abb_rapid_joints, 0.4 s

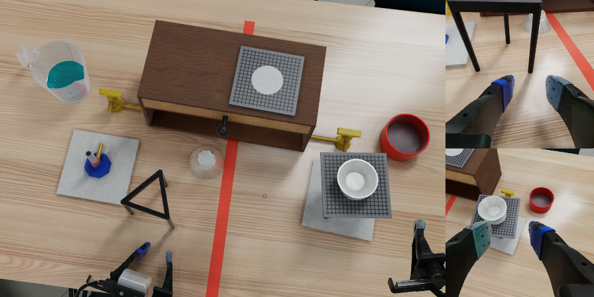R joints -69 46 41 121 54 15 -9, 223 -272 250, 83 22 -50, 25 -97 0, 35. L joints 28 -7 24 57 -11 13 -49, 161 89 38, 95 -15 -27, -16 -99 -1, 31. Camera 66 -31 899, 31 5 -95, 16 -99 0
T_ROB_R: MoveAbsJ [-68.8,45.7,41.5,120.9,53.9,15.3,-8.7], vmax, fine, tool0;
T_ROB_R: g_MoveTo 35.4;
T_ROB_L: MoveAbsJ [28.2,-7.2,23.5,57.4,-10.7,12.5,-49.2], vmax, fine, tool0;
T_ROB_L: g_MoveTo 30.7;

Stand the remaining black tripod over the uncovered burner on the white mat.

T_ROB_R: g_MoveTo 36.2;
T_ROB_L: MoveAbsJ [22.1,-5.4,24.1,52.5,-10.2,12.0,-48.1], vmax, fine, tool0;
T_ROB_L: g_MoveTo 30.0;
